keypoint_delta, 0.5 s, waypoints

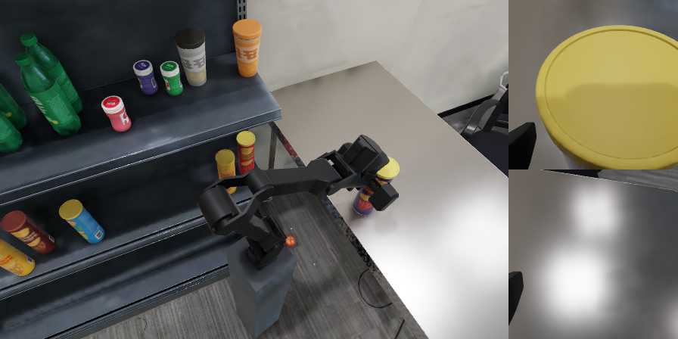R 607 592 132, 59 67 45, 60 0 -80, 86. L 329 713 483, 74 55 39, 47 -1 -88, 86. Camera 1139, 0 82 57, 100 0 0

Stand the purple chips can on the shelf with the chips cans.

R500500500497500504503500496 L509506504493499514508499486
